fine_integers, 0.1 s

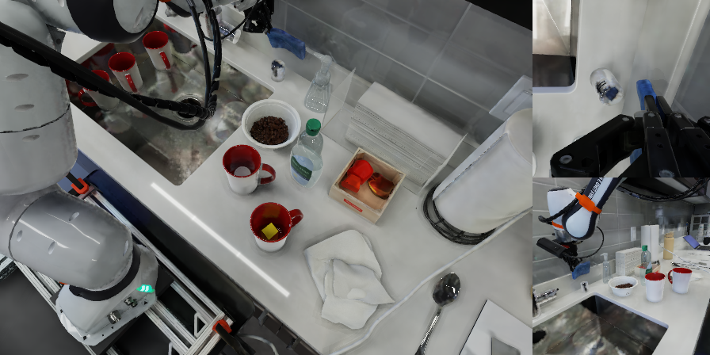R 682 173 143, 34 -17 -92, 93 21 31, 5. Camera 82 -335 822, 34 29 -90, 66 -75 1
68215,17280,14273,17673,21170,1336,497

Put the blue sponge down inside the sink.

63153,18723,15597,17781,21688,843,8
